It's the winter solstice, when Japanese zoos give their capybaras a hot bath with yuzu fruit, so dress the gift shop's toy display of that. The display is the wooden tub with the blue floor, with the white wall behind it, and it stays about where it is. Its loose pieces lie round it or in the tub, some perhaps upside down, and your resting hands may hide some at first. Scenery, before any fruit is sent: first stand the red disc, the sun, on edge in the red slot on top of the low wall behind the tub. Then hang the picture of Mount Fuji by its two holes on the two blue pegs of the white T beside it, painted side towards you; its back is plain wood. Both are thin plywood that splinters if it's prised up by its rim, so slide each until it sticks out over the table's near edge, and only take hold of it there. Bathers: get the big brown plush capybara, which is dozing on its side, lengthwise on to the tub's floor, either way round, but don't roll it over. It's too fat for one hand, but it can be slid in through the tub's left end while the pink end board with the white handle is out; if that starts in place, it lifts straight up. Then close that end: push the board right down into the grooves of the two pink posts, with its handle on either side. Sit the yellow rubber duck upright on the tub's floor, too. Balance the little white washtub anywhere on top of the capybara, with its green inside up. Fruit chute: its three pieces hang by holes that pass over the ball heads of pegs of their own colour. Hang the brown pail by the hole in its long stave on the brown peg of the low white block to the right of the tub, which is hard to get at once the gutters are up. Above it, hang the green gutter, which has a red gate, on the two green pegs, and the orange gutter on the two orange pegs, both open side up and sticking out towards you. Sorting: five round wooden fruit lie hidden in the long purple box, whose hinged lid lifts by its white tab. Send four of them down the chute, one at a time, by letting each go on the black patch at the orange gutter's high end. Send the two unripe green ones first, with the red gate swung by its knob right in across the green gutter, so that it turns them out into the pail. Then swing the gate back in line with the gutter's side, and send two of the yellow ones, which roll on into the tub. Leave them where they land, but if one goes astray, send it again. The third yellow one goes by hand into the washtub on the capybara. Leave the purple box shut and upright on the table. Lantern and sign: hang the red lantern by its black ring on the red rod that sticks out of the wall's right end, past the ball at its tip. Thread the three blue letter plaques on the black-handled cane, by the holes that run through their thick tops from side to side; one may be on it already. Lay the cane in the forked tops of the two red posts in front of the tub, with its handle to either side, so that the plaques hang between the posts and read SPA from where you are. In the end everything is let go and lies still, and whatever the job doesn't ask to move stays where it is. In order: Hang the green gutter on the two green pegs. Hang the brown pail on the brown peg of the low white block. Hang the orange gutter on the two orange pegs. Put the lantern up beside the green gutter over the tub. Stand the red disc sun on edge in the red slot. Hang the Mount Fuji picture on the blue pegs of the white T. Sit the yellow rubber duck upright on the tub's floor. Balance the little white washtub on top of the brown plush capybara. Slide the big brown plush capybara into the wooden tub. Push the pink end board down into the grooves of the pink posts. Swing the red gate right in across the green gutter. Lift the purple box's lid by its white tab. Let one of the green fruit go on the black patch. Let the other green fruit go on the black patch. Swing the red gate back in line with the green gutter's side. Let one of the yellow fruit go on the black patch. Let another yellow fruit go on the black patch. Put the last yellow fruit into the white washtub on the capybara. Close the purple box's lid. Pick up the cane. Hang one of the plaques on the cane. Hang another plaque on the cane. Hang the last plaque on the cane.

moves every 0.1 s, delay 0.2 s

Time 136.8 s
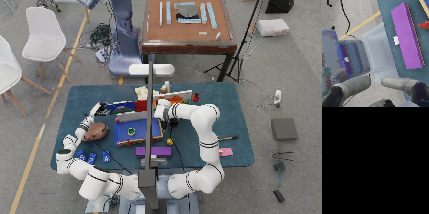C558 R505754361467577445526564573014e540651331 L417774410599497514486500599003e385726314

L500502500499500500523
L500501500500500501514
L500501500500500501505
hold
hold
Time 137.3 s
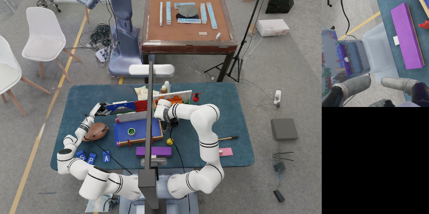C558 R505754361467577445526564573014e540651331 L417775410599498514486501599016e385726314

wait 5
R500502501500497501500 L497498499
R501504501501495501500 L495495499
R501509503502490503534 L489489498
R502512503503485505534 L484484497
R503514504503482506519 L482484496
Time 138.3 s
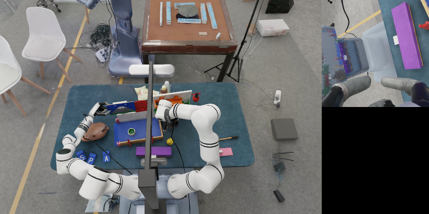C558 R506757362471577443516563576035e543651331 L414772410599498514486501599017e384724313

R503514504503482506505 L485486496
R502515504504482506500 L493493497
R503515503504482506500 L498498498
R503515503503481505500
R503514504503482505500
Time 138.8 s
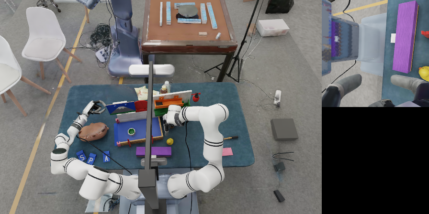C558 R507764364483578440483558580042e550652333 L409767409599498514486501599017e382720313

R502515504503482506500
R503516503503482506500
R503517503503482506500
R503518502503482506500
R503520502503482506500
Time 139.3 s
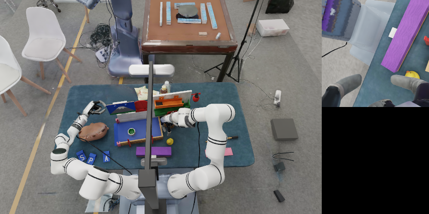C558 R508771366494581441455550574042e556657336 L409767409599498514486501599017e382720312

R503521503503482506500
R502523503503482506500
R503524503503482506500
R503525503503481506500
R504526503503481505500e496525515
